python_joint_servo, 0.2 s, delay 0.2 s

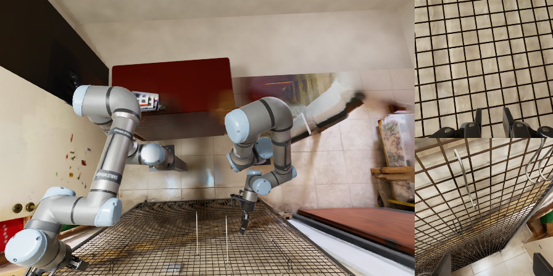R joints -96 -69 -92 -83 82 15, 405 -518 1595, 41 -19 -89, -40 -92 1, 88. L joints -69 -76 -153 -144 -54 -76, 422 147 1236, 94 -27 -19, -15 16 -98, 27. Camera 151 -21 2401, -20 1 -98, 6 100 0
right.servo_j([-1.681, -1.207, -1.605, -1.454, 1.425, 0.258])
right.gripper.move(0.088)
left.servo_j([-1.208, -1.330, -2.674, -2.514, -0.943, -1.331])
left.gripper.move(0.027)

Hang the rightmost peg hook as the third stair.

left.servo_j([-0.895, -1.347, -2.650, -2.704, -0.581, -1.384])
left.gripper.move(0.026)
